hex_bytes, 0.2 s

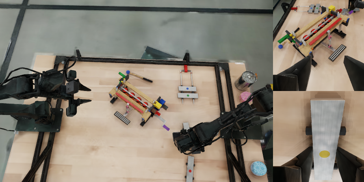R 278 1055 248, -2 97 26, -100 0 -8, 28. L -188 826 358, 80 59 13, 11 8 -99, 42. Camera 1070, 2 91 42, 100 -2 0

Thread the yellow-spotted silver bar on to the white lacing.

7A87FC6B18017FD7FEFFF80080080080080080078C
